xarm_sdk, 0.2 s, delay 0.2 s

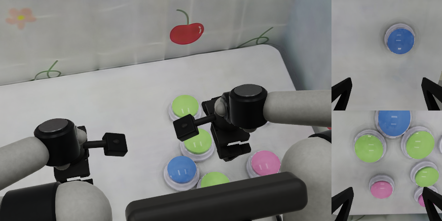R 328 -146 177, 5 0 -100, 100 4 5, 89. L 307 172 186, 0 -1 -100, -100 1 0, 89. Camera -176 86 1109, 54 -11 -83, -21 -98 0
right.set_servo_cartesian([328.4, -145.6, 176.7, 177.3, -0.1, 92.2])
right.set_gripper_position(843)
left.set_servo_cartesian([307.0, 171.8, 185.8, -180.0, -0.7, -90.6])
left.set_gripper_position(845)

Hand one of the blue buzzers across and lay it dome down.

right.set_servo_cartesian([331.6, -102.5, 151.1, 179.2, -0.3, 94.1])
left.set_gripper_position(843)
